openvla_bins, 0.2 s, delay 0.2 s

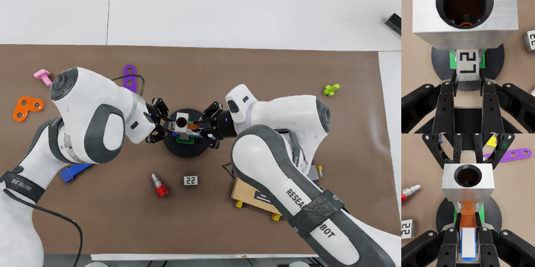R -10 -20 613, -68 5 73, 11 -98 17, 21. L -105 -24 656, 40 19 90, -13 98 -15, 33. Camera 765, 2 -16 -99

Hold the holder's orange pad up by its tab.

128 128 129 128 128 128 1 133 129 130 128 128 128 1
